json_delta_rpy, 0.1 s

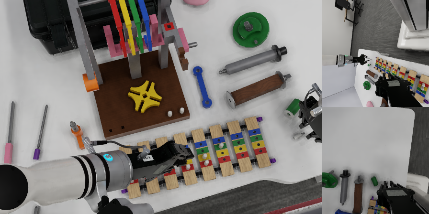R 264 -267 31, 0 0 -100, -98 -21 0, 19. L 261 -10 102, 8 -75 -65, -19 63 -75, 18. Camera 110 69 822, 32 -9 -94, -27 -96 0

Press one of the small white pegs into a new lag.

{"right": {"position": {"x": 0.1, "y": -0.3, "z": -1.4}}, "left": {"grip": 0.27}}
